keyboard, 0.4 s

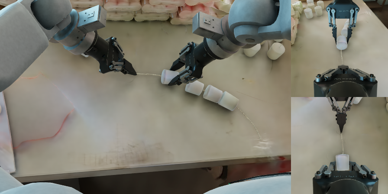R 201 840 464, -36 93 2, 6 0 100, 36. L 106 839 466, 70 71 -3, -3 0 -100, 0. Camera 861, 14 89 43, 99 -16 0

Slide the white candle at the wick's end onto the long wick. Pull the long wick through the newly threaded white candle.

R> d6 s2 x8 L> a9 s1 x1
